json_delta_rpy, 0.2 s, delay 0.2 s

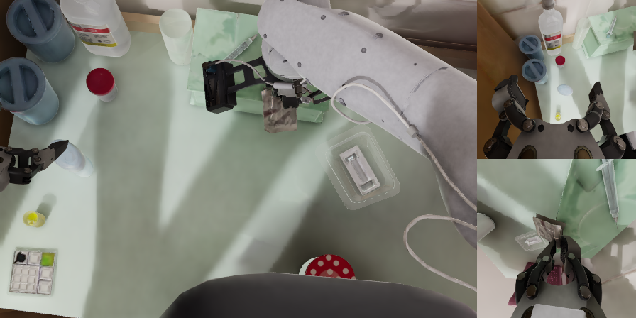R 477 -7 158, 0 0 -100, 97 23 0, 8. L 359 354 234, 79 -20 -58, -26 -96 -3, 121. Camera 189 31 1040, 19 2 -98, 12 -99 0

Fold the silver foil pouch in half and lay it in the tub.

{"right": {"position": {"x": -19.5, "y": -0.8, "z": 2.2}, "rotation": {"roll": 0.0, "pitch": 0.3, "yaw": 0.3}, "grip": 0.00}}
